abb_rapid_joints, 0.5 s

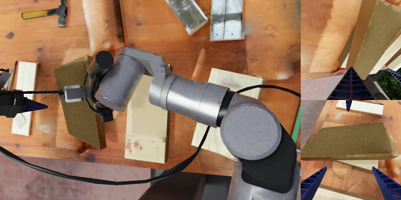R joints -83 -29 73 -84 -101 47 -126, 338 172 131, -13 69 -71, 99 16 -2, 103. L joints -35 92 -45 -80 128 76 74, 300 372 128, -4 -50 -87, 45 -78 43, 0. Camera 322 -210 804, 0 30 -95, 1 -95 -30
T_ROB_R: MoveAbsJ [-83.5,-28.7,73.5,-83.7,-100.9,47.0,-125.7], vmax, fine, tool0;
T_ROB_R: g_MoveTo 103.4;
T_ROB_L: MoveAbsJ [-35.0,91.7,-45.2,-80.5,128.4,76.0,74.4], vmax, fine, tool0;
T_ROB_L: g_MoveTo 0.0;

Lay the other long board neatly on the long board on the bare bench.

T_ROB_R: MoveAbsJ [-83.8,-26.6,75.0,-80.9,-100.6,45.8,-127.1], vmax, fine, tool0;
T_ROB_R: g_MoveTo 103.2;
T_ROB_L: MoveAbsJ [-34.9,91.1,-45.4,-80.4,127.9,75.5,74.3], vmax, fine, tool0;
